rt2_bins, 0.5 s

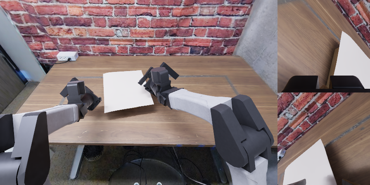R 568 19 110, 91 16 -38, -13 -76 -64, 74. L 494 255 73, 84 2 -54, 40 -69 60, 0. Camera 28 47 610, 70 1 -72, 1 -100 -1

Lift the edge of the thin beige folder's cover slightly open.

0 153 139 125 128 127 127 0 160 131 126 127 129 128 255
